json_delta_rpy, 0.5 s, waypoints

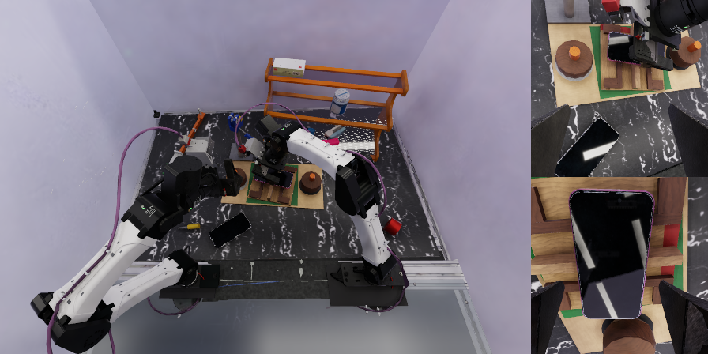R 355 12 78, 10 33 -94, 95 -30 0, 91. L 232 155 258, 81 -34 -47, -24 -93 27, 91. Camera -117 18 845, 51 3 -86, 0 -100 -4

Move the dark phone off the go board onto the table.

{"right": {"position": {"x": 0.2, "y": 4.9, "z": -21.9}, "rotation": {"roll": -0.1, "pitch": 0.2, "yaw": -0.2}}, "left": {"position": {"x": 0.0, "y": 0.0, "z": 0.1}}}
